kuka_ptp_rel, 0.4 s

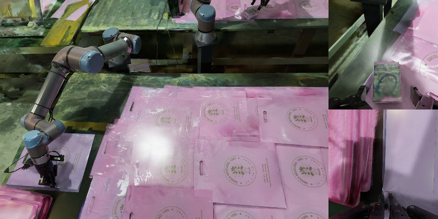R joints 54 -27 47 -133 -83 -106, 861 -749 24, 40 -12 -91, -87 27 -41, 9. L joints 183 -69 102 -93 -93 -5, -141 762 74, 8 -48 -87, -98 -17 0, 76. Camera 1352 -143 1147, -58 3 -82, 20 97 -11

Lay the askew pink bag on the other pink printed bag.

R: PTP_REL {A1 -0.01, A2 0.01, A3 -0.13, A4 0.16, A5 0.02, A6 -0.01}
R: GRIP(2.9)
L: PTP_REL {A1 -0.06, A2 0.17, A3 1.23, A4 -1.42, A5 -0.02, A6 -0.05}
L: GRIP(71.2)
